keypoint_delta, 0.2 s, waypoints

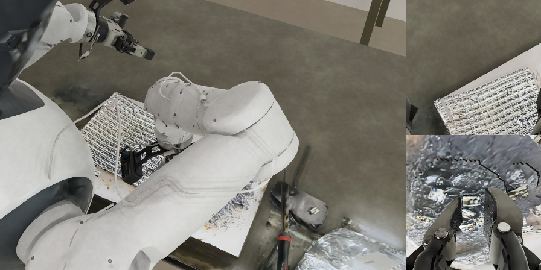R -55 944 685, 1 100 -3, -19 3 98, 21. L -148 743 945, 66 60 45, 57 -1 -82, 120. Camera 991, 0 75 66, 100 0 0

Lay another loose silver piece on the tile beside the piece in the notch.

R501501499500500493498501502
